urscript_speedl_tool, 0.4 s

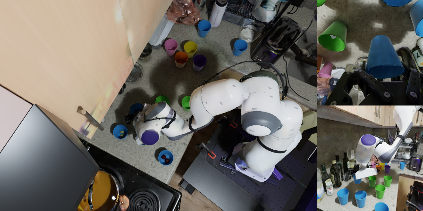R -106 1257 344, -22 82 53, -93 0 -38, 78. Camera 1424, 0 96 28, 100 0 0

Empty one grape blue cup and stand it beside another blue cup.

speedl(in_tool([0.006, -0.036, -0.009, 0.06, -0.01, 0.09]), a=5)
rq_move(143)
